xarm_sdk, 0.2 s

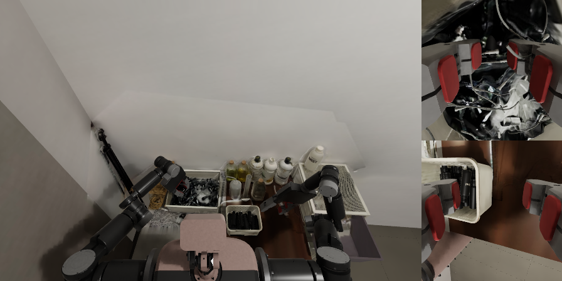R 358 -334 153, 5 37 -93, -1 -93 -37, 96. L 562 178 9, 16 -16 -97, 77 -60 22, 43. Camera -126 -27 1223, 69 2 -73, 0 -100 -2
right.set_servo_cartesian([357.7, -334.1, 153.4, -158.2, -2.3, -1.5])
right.set_gripper_position(768)
left.set_servo_cartesian([562.5, 177.9, 8.8, 167.1, 1.7, 51.3])
left.set_gripper_position(343)

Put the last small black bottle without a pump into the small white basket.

right.set_gripper_position(766)
left.set_servo_cartesian([564.4, 177.6, 7.9, 167.0, 1.4, 51.0])
left.set_gripper_position(341)
